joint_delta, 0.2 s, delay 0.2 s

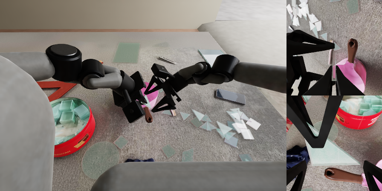R joints -50 53 -61 -116 32 10 -55, 401 29 228, -23 78 -58, 96 28 0, 84. L joints -57 78 -64 -136 -29 -24 -39, 372 54 258, 16 -54 -82, -21 80 -57, 4. Torso joints 667. Base. Camera 62 59 603, 70 -1 -72, -1 -100 0

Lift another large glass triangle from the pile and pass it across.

R490543506487511492481495 L500514500500491487516496 B500500500
